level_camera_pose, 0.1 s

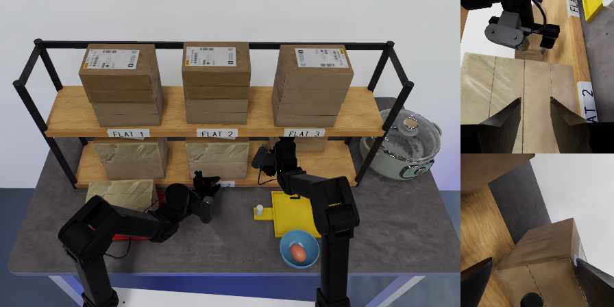R 175 983 804, -10 39 92, 36 -85 39, 89. L -19 951 617, 65 21 73, 1 96 -29, 30. Camera 1084, 2 79 61, 100 -2 0
R544746451490539592536415539089 L495738404565521573501596471030

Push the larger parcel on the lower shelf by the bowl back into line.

R543746454487535593540416537088
